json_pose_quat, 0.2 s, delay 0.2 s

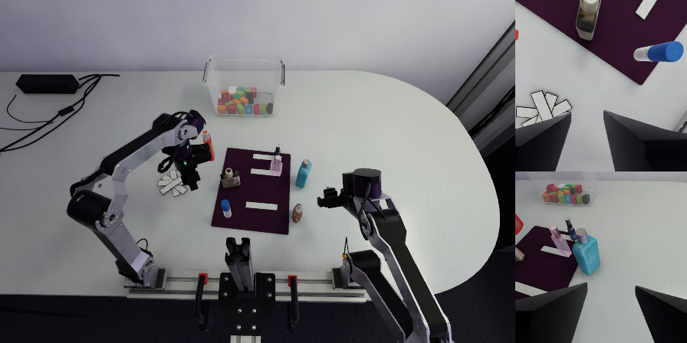R 225 -256 169, 70 11 -71, 16 -99 0, 50. L 278 185 129, -3 5 -100, -91 -42 1, 34. Camera -135 -35 884, 50 1 -86, 0 -100 -1
{"right": {"position": [0.225, -0.256, 0.169], "rotation": [0.030, -0.921, -0.075, -0.381], "gripper": 0.050}, "left": {"position": [0.278, 0.185, 0.129], "rotation": [0.010, -0.841, 0.540, 0.027], "gripper": 0.034}}

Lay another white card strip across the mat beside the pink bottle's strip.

{"right": {"rotation": [0.030, -0.921, -0.075, -0.380]}, "left": {"position": [0.293, 0.287, 0.072], "rotation": [0.038, -0.896, 0.438, 0.062], "gripper": 0.033}}
